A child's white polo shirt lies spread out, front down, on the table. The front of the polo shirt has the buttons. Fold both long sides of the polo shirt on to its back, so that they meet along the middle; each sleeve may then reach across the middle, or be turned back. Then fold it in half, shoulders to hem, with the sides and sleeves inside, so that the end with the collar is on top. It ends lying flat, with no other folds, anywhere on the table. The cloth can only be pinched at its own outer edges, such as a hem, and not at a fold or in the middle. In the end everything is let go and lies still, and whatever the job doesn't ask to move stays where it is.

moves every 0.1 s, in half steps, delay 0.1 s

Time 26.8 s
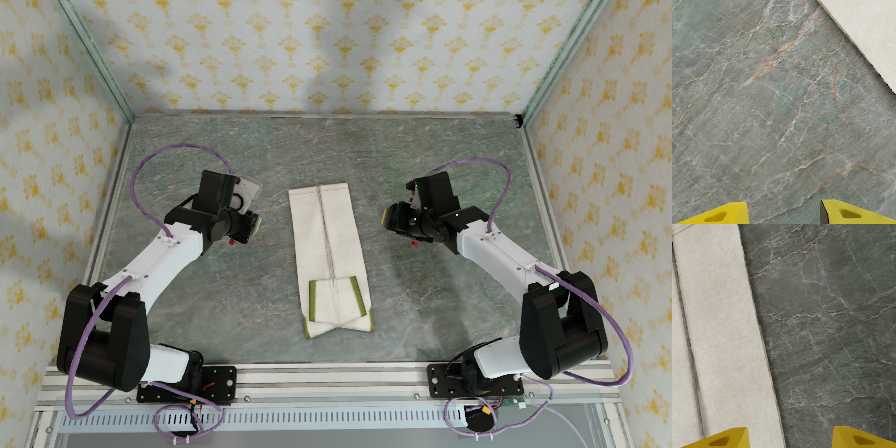C562 R541718369463581545589544494030 L455718368524582552590502456025

R544464497504502485500 L588526455497544497500
R526474493502498488500 L576526456497538497500
R519474495502500491500 L577526452497540497500
R520472498503500493500 L577526446500542497500
R518470499505500494500 L569524450498538496500
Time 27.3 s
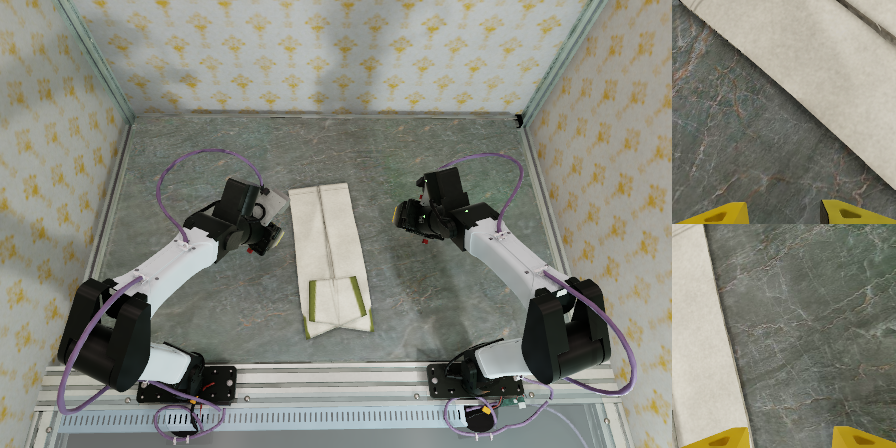C562 R546717369469583546592539493030 L470720363536582545577501437025

R514472501505500497500 L571524444498540496500
R510480500 L572522442498542496500
R504494498 L565522445498538496500
R503502497 L564524436497540497500
L564524431498542496500
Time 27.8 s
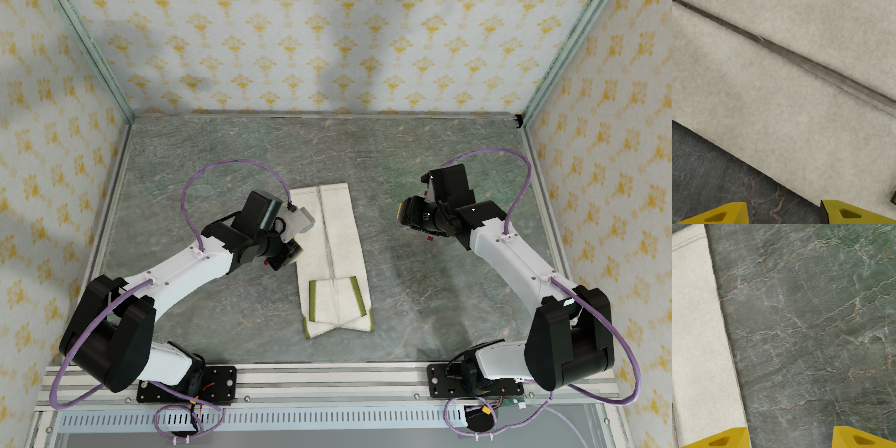C562 R548713369470583548593537494030 L483722354547581535559501420025

L557522436498538496500
L558524428498540496500
L559522427498542496500
L554522430498538496500
L550522425497540495500
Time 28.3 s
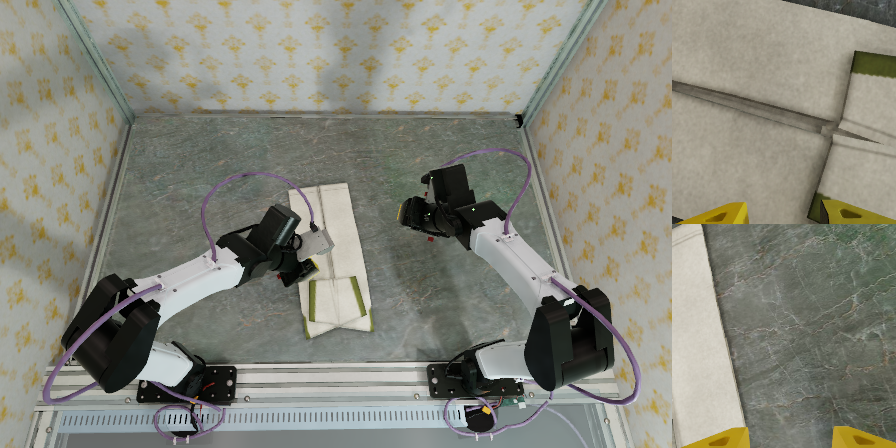C562 R548713369470583548593537494030 L493724344554580525541501409025

L550522419497542495500
L543520424497538497500
L542520419497540497500
L536520421497538495500
L533522421495538496500
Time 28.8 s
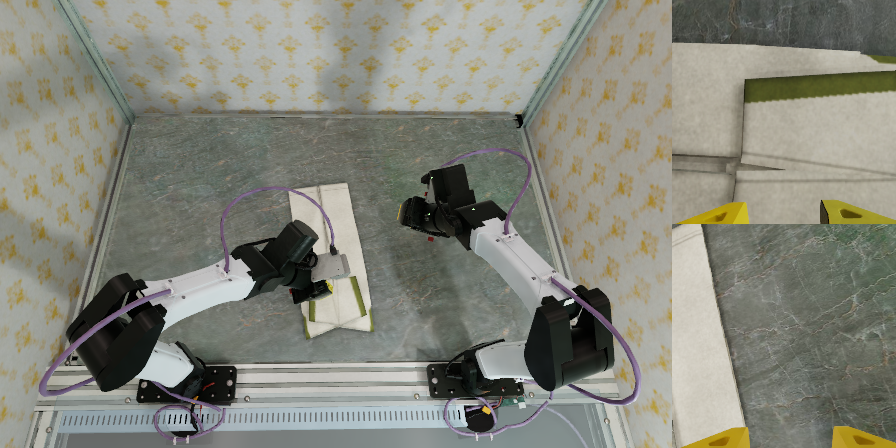C562 R548713369470583548593537494030 L502726333560579513520501402025

L522520441495528496500
L519516448497524497500
L515514450497522497500
L514516444497524497500
L511516448494522498500
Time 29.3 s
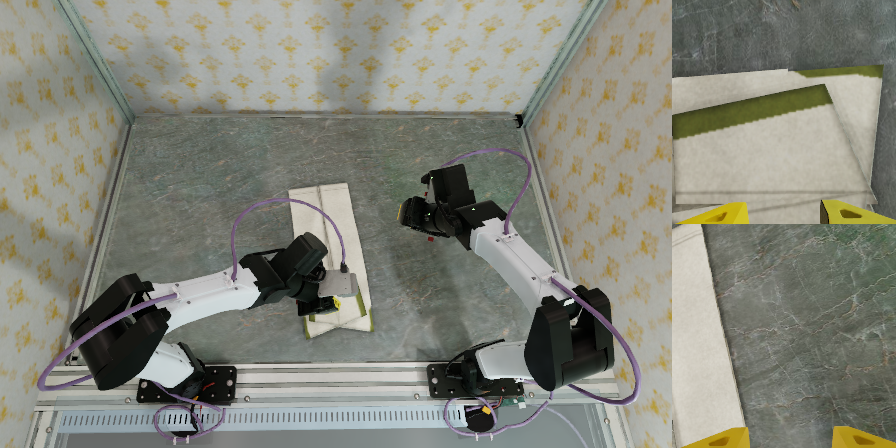C562 R548713369470583548593537494030 L507727325562578505506501400025

L508516455494518498500
L508514458494516498500
L505514458496516499500
L507516457496518499500
L504516460496516499500
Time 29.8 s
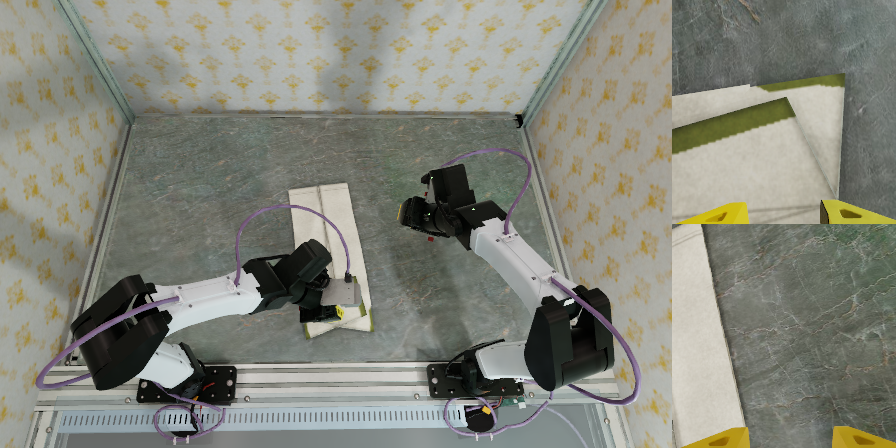C562 R548713369470583548593537494030 L509727320564577500499502400025

L502516466494514501500
L501514470494510501500
L499514473494508501500
L499512473494508501500
L499512476494508501500
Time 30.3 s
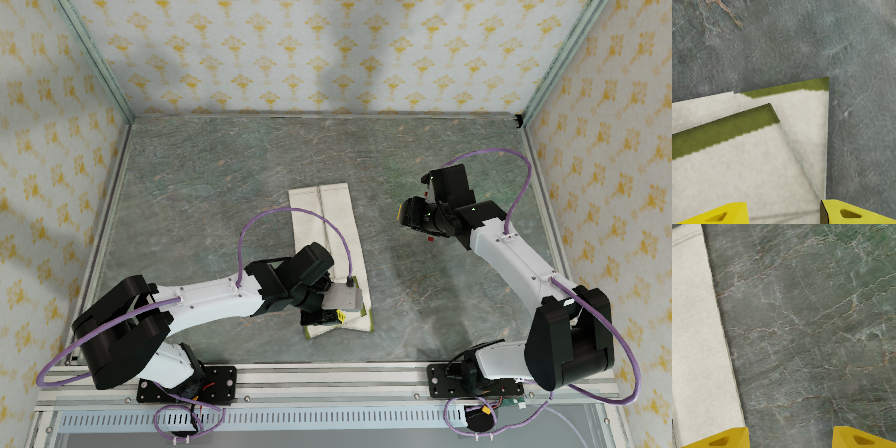C562 R548713369470583548593537494030 L509728319564577499496502400025

L499512476494508501500
L498512480494506501500
L498508486
L498504493
hold
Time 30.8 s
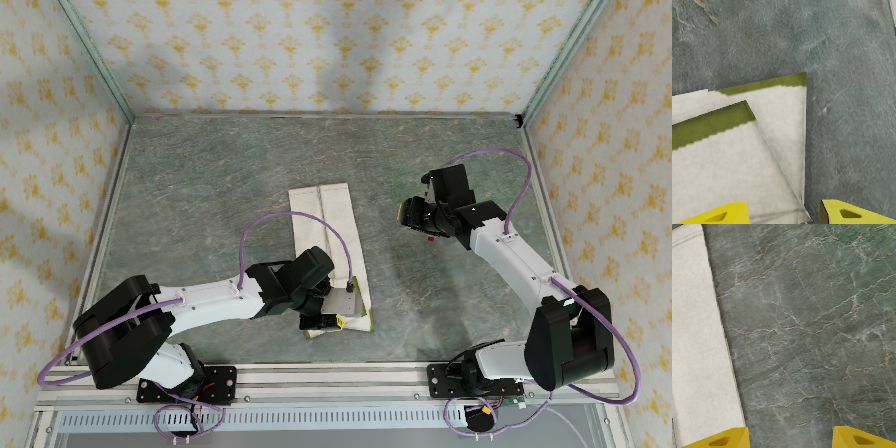C562 R548713369470583548593537494030 L509729316563577495493499400025

hold
hold
hold
L528512497500502500500
L553522494
L551520497
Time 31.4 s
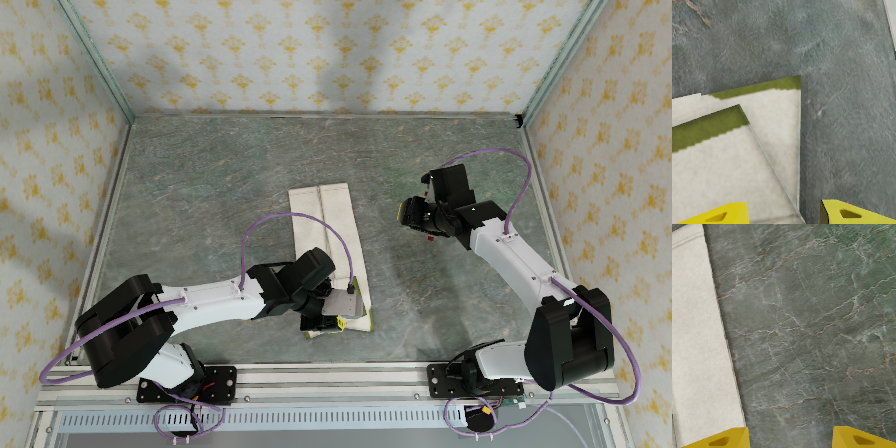C562 R548713369470582548593537494030 L510731314563578493491498400025

L559504509504498495500
L566488523508494491500
L571490521509494492500
L557492518508492493500
L539498521507490495500
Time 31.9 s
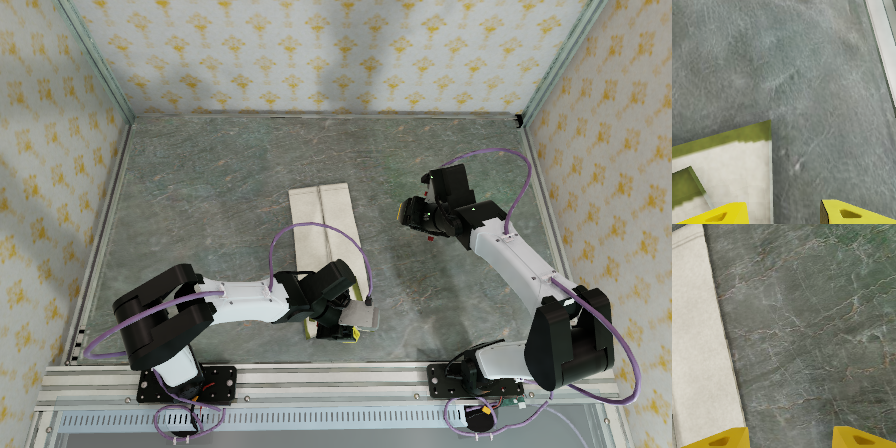C562 R548713369470582548593537494030 L519738311561578488485497401025

L528500525507490495500
L523504526505490497500
L518504525505490497500
L515504523505492497500
L514508521505492497500
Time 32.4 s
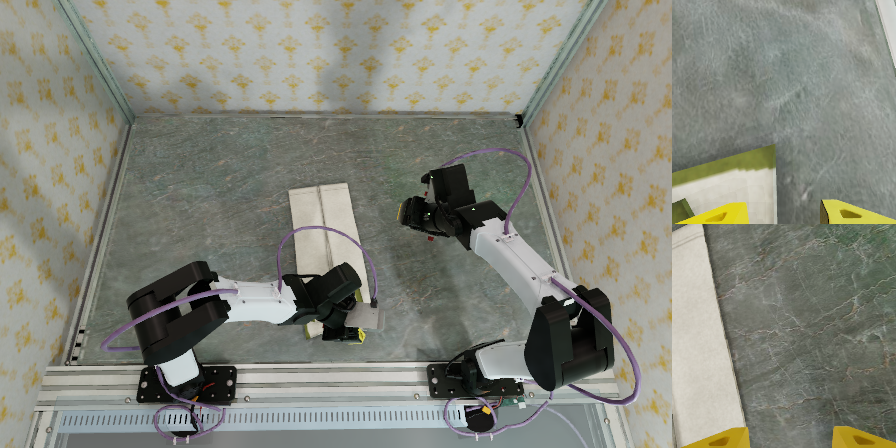C562 R548713369470582548593537494030 L522740311563577489486497401025

L511512519504492498500
L506512518504492501500
L503508515503492503500
L499504514503492503500
L499504514503492503500
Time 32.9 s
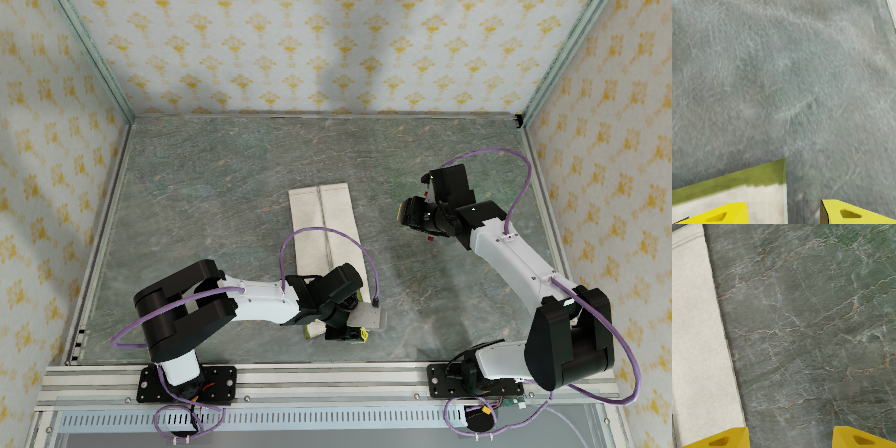C562 R548713369470582548593537494030 L523741312564576490486498401025

L499504514503492503500
L499504514503492503500
L498504512502492501500
L500504510502494501500
L499502507
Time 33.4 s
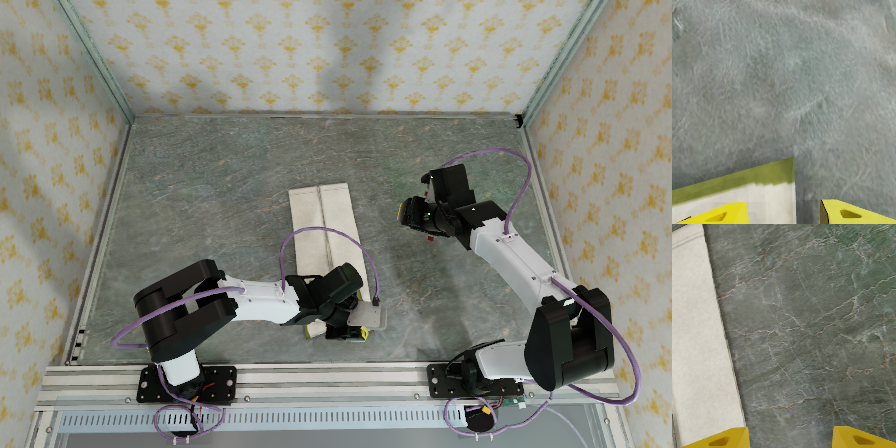C562 R548713369470582548593537494030 L523741313564577492488500401025

L497502503
hold
hold
hold
hold
L500500500500500500475
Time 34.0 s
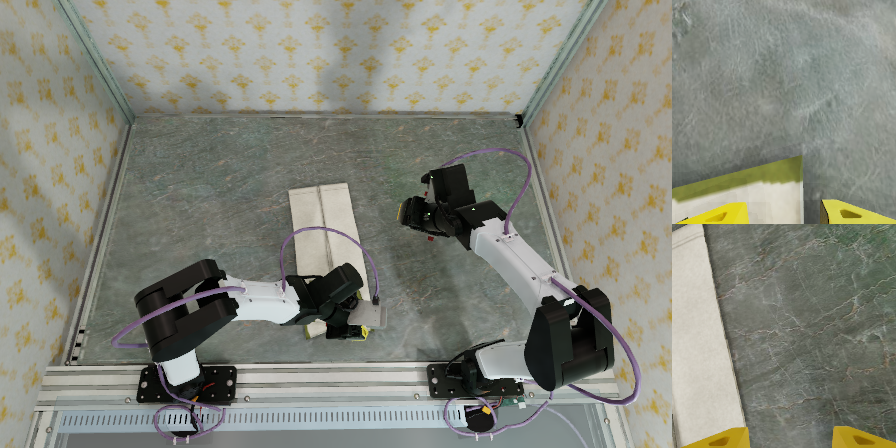C562 R548713369470582548593537494030 L523742314563577493490500401025

L500500500500500500475
L500500500500500500490
L500500500500500500490
L500500500500500500490
L500476503500500497490
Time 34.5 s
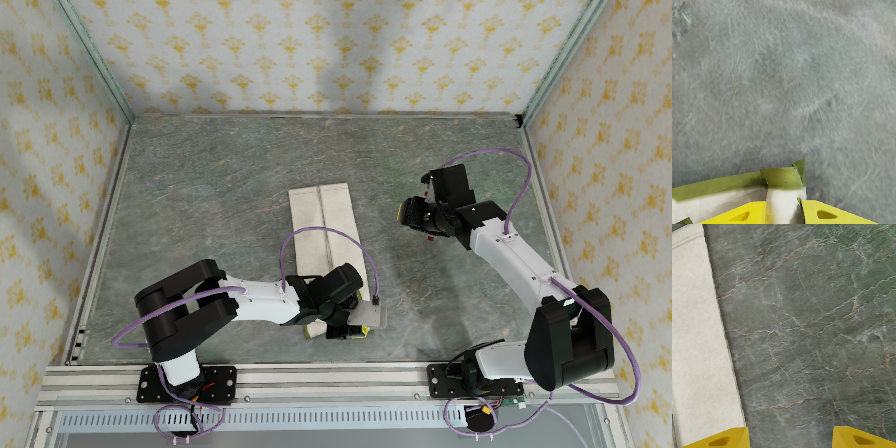C562 R548713369470582548593537494030 L523742314563577493490500401011

L498454506499500494490
L497410516499498489490
L496366527500496484490
L496338546499496479490
L499332556499496479490
L490350564497496482490
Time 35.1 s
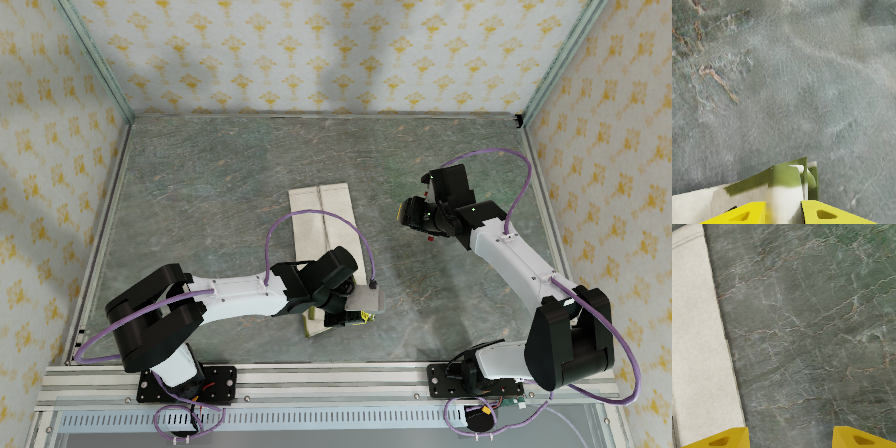C562 R548713369470582548593537494030 L522726320569572498495502400011

L483366566496498486490
L478376575496498486490
L479378581496498486490
L480398576497500487490
L483424569496500492490
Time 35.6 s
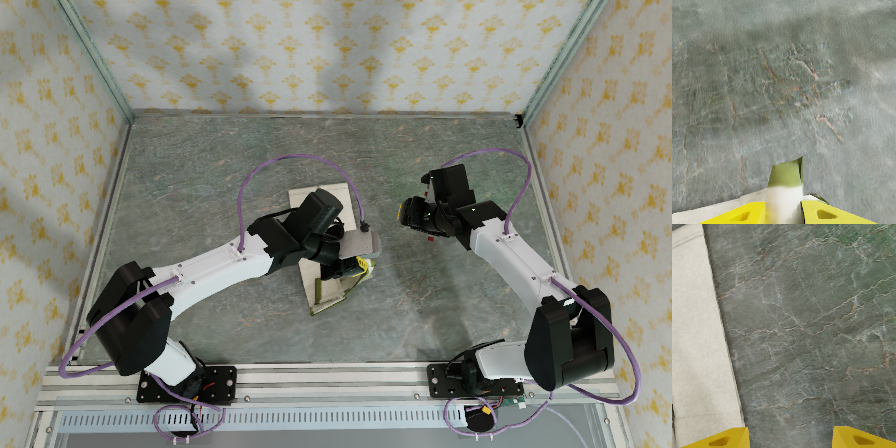C562 R548713369470583548593537494030 L520702339576565506505503400011

L484452561494502495490
L490474535493504497490
L489472542495504496490
L491466552497502495490
L491460575498500493490
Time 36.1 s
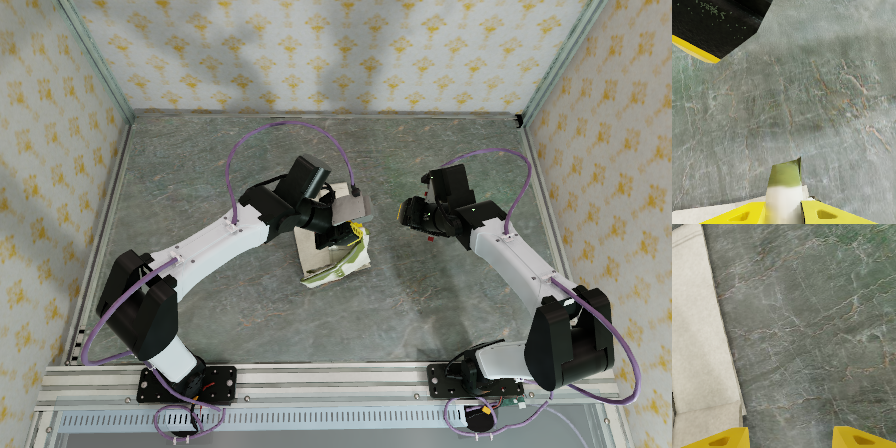C562 R548713369470583548593537494030 L517696352577563508510500401011

L492464555499500494490
L490480551498506496490
L491490552497510495490
L491496572497510495490
L489496552498508496490
